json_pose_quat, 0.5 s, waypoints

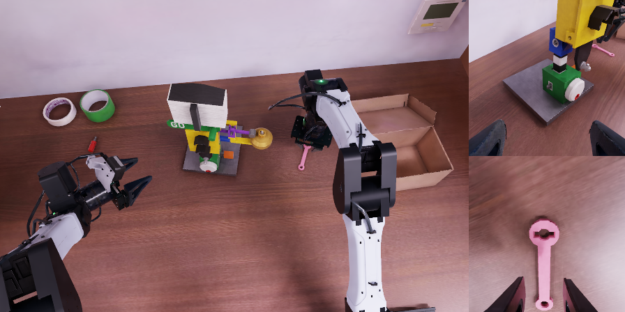R 471 -231 40, 0 0 -100, -41 -91 0, 28. L 390 206 148, 56 -80 -23, -82 -57 0, 58. Camera -1 1 919, 47 -3 -88, -9 -100 -2
{"right": {"position": [0.471, -0.231, 0.040], "rotation": [0.001, -0.978, 0.208, 0.002], "gripper": 0.028}, "left": {"position": [0.390, 0.206, 0.148], "rotation": [0.286, 0.696, -0.363, 0.549], "gripper": 0.058}}

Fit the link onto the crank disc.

{"right": {"position": [0.471, -0.229, 0.013], "rotation": [0.003, -0.979, 0.205, 0.000]}, "left": {"position": [0.390, 0.205, 0.148], "rotation": [0.286, 0.695, -0.364, 0.550]}}
